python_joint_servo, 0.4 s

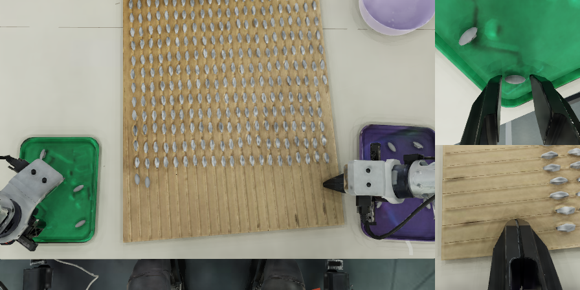R joints -26 -61 27 20 21 -15 74, 244 -180 17, 3 72 -69, 100 -1 3, 0. L joints -34 92 -40 -20 -66 75 -20, 174 292 16, -2 -1 -100, -56 -83 1, 24. Camera 146 12 721, 22 -1 -98, 2 -100 1
right.servo_j([-0.458, -1.070, 0.478, 0.348, 0.375, -0.255, 1.288])
right.gripper.move(0.000)
left.servo_j([-0.597, 1.604, -0.691, -0.346, -1.155, 1.306, -0.344])
left.gripper.move(0.024)

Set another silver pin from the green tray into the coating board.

right.servo_j([-0.450, -1.065, 0.495, 0.351, 0.362, -0.235, 1.284])
left.servo_j([-0.597, 1.603, -0.691, -0.346, -1.154, 1.306, -0.344])
left.gripper.move(0.009)
